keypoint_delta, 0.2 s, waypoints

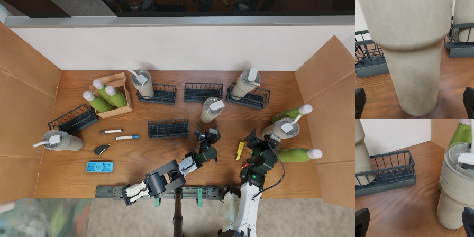R 413 774 137, 47 32 82, 87 1 -50, 90. L 166 873 204, 20 14 97, 97 9 -21, 90. Camera 981, 0 96 27, 100 0 0

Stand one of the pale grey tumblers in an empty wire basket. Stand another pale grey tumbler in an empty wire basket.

R500489499499487505507487500 L510502506492483510480498497
